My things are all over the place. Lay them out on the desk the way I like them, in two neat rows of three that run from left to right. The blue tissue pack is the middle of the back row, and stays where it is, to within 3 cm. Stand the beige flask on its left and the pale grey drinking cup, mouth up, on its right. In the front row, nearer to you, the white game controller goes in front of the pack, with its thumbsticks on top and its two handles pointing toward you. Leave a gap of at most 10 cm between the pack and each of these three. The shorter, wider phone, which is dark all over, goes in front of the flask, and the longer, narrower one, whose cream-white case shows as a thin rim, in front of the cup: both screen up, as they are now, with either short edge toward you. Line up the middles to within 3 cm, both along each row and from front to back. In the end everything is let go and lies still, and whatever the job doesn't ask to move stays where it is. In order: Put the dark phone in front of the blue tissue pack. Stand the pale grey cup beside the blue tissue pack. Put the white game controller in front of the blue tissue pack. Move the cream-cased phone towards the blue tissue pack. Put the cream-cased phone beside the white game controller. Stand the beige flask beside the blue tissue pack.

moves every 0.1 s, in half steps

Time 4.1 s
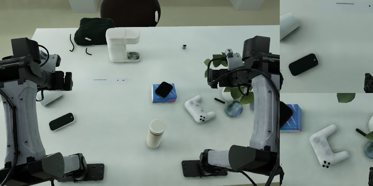C557 R583633351496589546600502504094 L423631345496588548600501506094

R492508520497504503500
R483516540496510507500
R470526558493516510500
R463526571494522511500
R456526569494526511500
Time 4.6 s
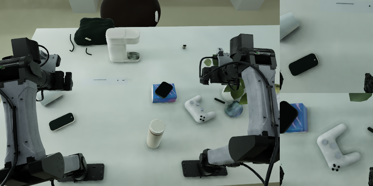C557 R577640358492592538600509500094 L423631345496588548600501506094

R456524566494530511500
R459524558494530511500
R456526555493532510500
R451528552492534508500
R446530554490534507500
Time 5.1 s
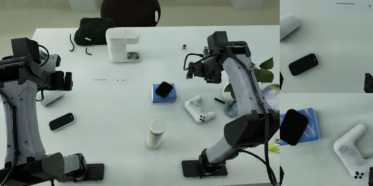C557 R566649367489595530598515486094 L423631345496588548600501506094

R445534547486536506500
R445538541483538503500
R451536530482536501500
R449540523479536499500
R449542517475538494500
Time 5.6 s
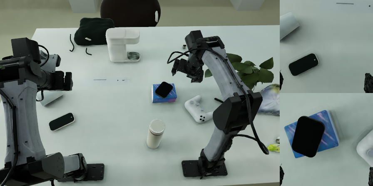C557 R552657376490597521593517468094 L423631345496588548600501506094

R456538510476536493500
R458544508476536493500
R466542506479534493500
R470538510484530493500
R476534507486526492500
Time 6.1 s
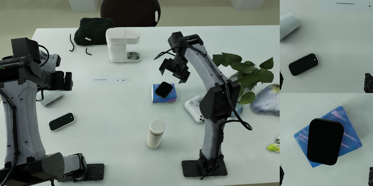C557 R541666381492599513586514452094 L423631345496588548600501506094

R483526503489520492500
R492524500489518492500
R500524492487514490500
R503524489486512489500
R504524487486510489500
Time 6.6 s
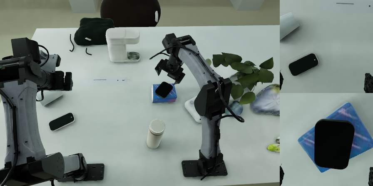C557 R537670383492599510582512445094 L423631345496588548600501506094

R504522487489508489500
R506522486489508489500
R506522486489508489500
R507522487489506489500
R508520489489504489500
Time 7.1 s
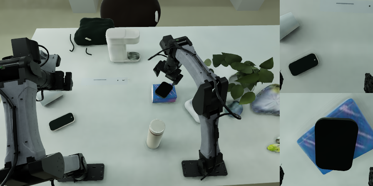C557 R536672383493599508581510442094 L423631345496588548600501506094

R511512489492504489500
R511506489493502490500
R513504487493502490500
R513504487493502490500
R513504487493502490500
R513504487493502490500
R513504487493502490500
R513504487493502490500
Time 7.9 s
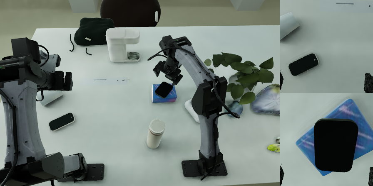C557 R536673383494600507580509441094 L423631345496588548600501506094

R510506487493502490500
R508506489493502493500
R506504492496500496500
R503502494
R504500496
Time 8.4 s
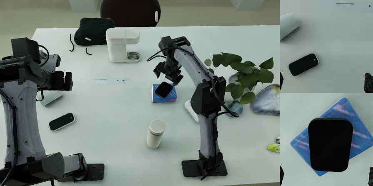C557 R537674382497600505580505441094 L423631345496588548600501506094

R503500497
R503500497
R503500497
R503500497
R503500497
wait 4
R497526497496498499500
R493550499492498497500
R493566499492498497500
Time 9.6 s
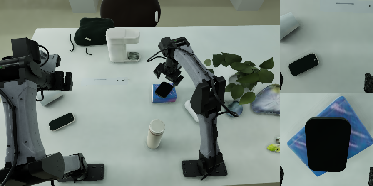C557 R537676381499600502580502441094 L423631345496588548600501506094

R492576503494498497500
R490568507
R489556514506498503500
R492548517508498503500
R493544516508500503500
